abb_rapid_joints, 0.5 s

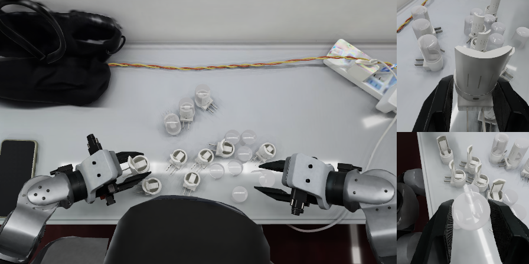R joints 3 -59 -17 -47 37 43 69, 154 -95 147, 6 82 -57, 99 -11 -6, 31. L joints 39 47 22 -51 -31 23 -47, 150 114 106, 46 -74 -49, -84 -54 2, 31. Camera 95 6 707, 21 3 -98, 15 -99 0
T_ROB_R: MoveAbsJ [3.1,-59.1,-17.1,-47.2,37.5,43.3,68.6], vmax, fine, tool0;
T_ROB_R: g_MoveTo 30.9;
T_ROB_L: MoveAbsJ [39.1,47.4,22.3,-51.3,-30.7,23.0,-46.5], vmax, fine, tool0;
T_ROB_L: g_MoveTo 31.3;

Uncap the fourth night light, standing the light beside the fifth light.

T_ROB_R: MoveAbsJ [11.2,-57.3,2.9,-41.5,9.3,28.9,63.4], vmax, fine, tool0;
T_ROB_R: g_MoveTo 16.7;
T_ROB_L: MoveAbsJ [45.5,26.4,19.3,-18.0,-15.8,-18.9,-64.1], vmax, fine, tool0;
T_ROB_L: g_MoveTo 17.5;
